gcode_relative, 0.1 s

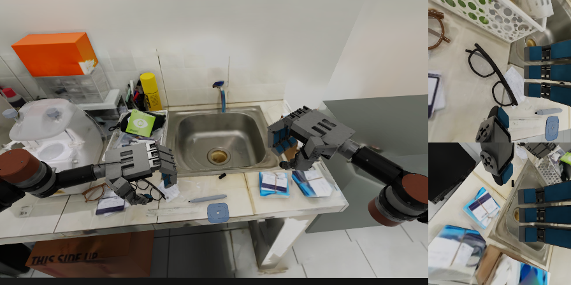R 510 -189 158, 1 19 -98, -99 -10 -3, 22, tips -99 -67 135, -92 -100 129, -68 -118 126, -41 -131 121. L 476 188 40, 8 -7 -99, 76 -64 11, 44, tips -102 63 137, -102 120 137, -75 135 135, -46 147 130. Base. Head 0 46. Camera 129 0 613, 70 0 -72, 0 -100 0

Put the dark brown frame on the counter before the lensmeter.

T1 G91 G1 X0.0 Y0.0 Z0.0 A0.0 B0.0 C0.0 S23.9
T2 G91 G1 X0.2 Y0.5 Z-4.4 A0.0 B-0.2 C0.1 S45.3
